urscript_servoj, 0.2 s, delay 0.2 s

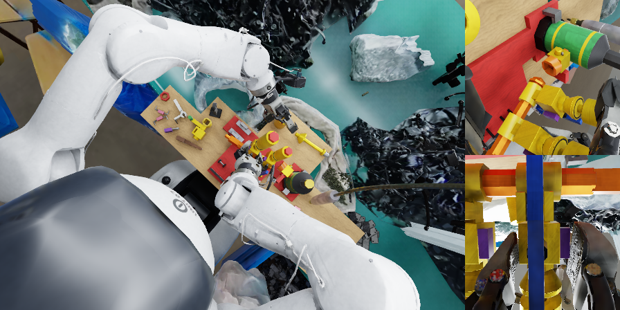R joints -140 84 128 -131 -80 -24 45, 344 -23 196, 56 26 -79, -17 96 20, 43. L joints 157 86 -116 -66 -104 -22 -42, 475 -40 206, -5 -76 -65, -9 -65 76, 99. Camera 241 -31 985, 6 6 -100, 69 -73 0
servoj([-2.4388, 1.4625, 2.2266, -2.2883, -1.3994, -0.4152, 0.7810]) # right
rq_move(163) # right
servoj([2.7412, 1.5069, -2.0274, -1.1541, -1.8114, -0.3876, -0.7399]) # left
rq_move(45) # left

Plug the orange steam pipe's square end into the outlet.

servoj([-2.5542, 1.6130, 2.2692, -2.2184, -1.1963, -0.4551, 1.0981]) # right
rq_move(255) # right
rq_move(43) # left
